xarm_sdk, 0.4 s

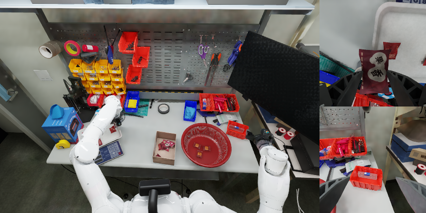R 397 -638 260, 84 -28 -47, -32 -95 0, 77. L 614 285 169, 33 17 -93, -48 88 0, 39. Camera -126 -18 1120, 67 -3 -74, -6 -100 -2
right.set_servo_cartesian([396.9, -638.5, 260.1, -179.8, -61.8, -18.6])
right.set_gripper_position(850)
left.set_servo_cartesian([613.8, 285.4, 168.8, -179.7, 21.6, -151.5])
left.set_gripper_position(432)

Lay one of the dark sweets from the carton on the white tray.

right.set_servo_cartesian([396.9, -638.6, 260.3, -179.8, -61.8, -18.8])
left.set_servo_cartesian([655.9, 355.1, 132.5, -180.1, 24.9, -152.5])
left.set_gripper_position(0)
